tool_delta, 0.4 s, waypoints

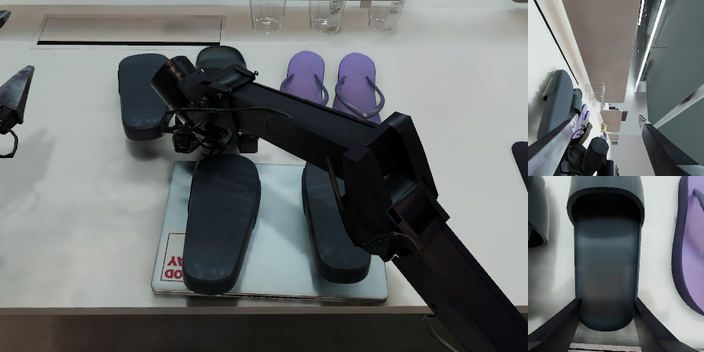R -70 660 592, 0 84 55, 100 0 -1, 63. L -323 438 555, 37 1 93, 0 -100 1, 88. Camera 674, 1 79 62, 100 -1 0

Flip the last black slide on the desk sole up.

R506507477503500502460 L500500500500500500501
